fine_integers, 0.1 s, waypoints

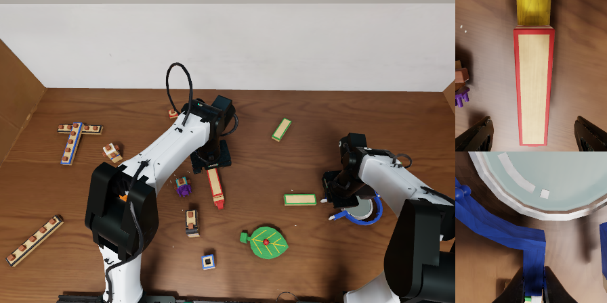R 305 -278 34, 0 3 -100, -99 -14 0, 11. L 369 74 95, 0 0 -100, 28 -96 0, 56. Camera 54 4 754, 49 3 -87, 3 -100 -2
30513,-27753,3357,-23509,20507,319,1140,36900,7429,9512,-31057,-4411,-21,5590

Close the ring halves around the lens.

30557,-27498,2463,-23547,20429,301,0,36877,7352,9510,-31108,-4395,-220,5696
